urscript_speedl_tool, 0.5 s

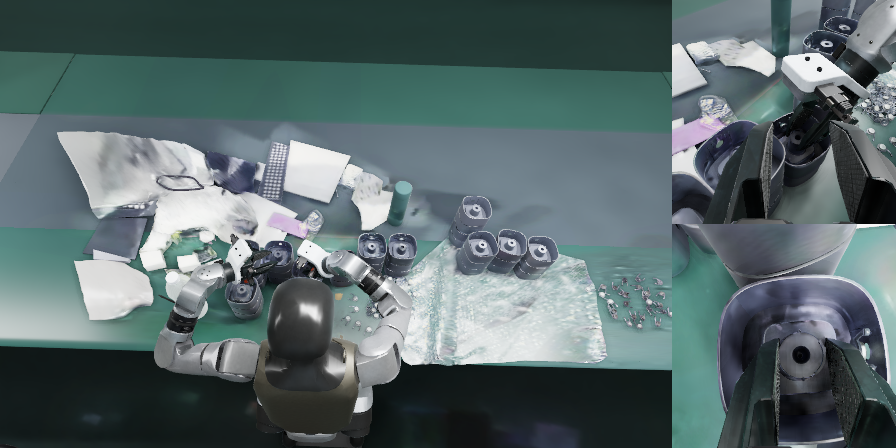R -68 1062 512, -58 76 28, 45 1 89, 24. L -149 917 472, 79 34 51, 55 -3 -84, 30. Camera 1141, 1 85 53, 100 -2 0

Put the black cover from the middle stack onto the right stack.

speedl(in_tool([0.068, 0.001, -0.083, 0.00, -0.01, -0.02]), a=5) # right
rq_move(218) # right
speedl(in_tool([0.000, 0.000, 0.000, 0.00, 0.00, 0.00]), a=5) # left
rq_move(164) # left
